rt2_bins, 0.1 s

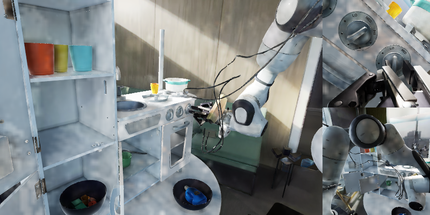R 652 -282 402, 99 12 2, 8 -75 66, 24. Camera 46 472 672, 72 -64 -27, -66 -75 4

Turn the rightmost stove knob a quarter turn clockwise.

0 128 128 128 128 128 128 184
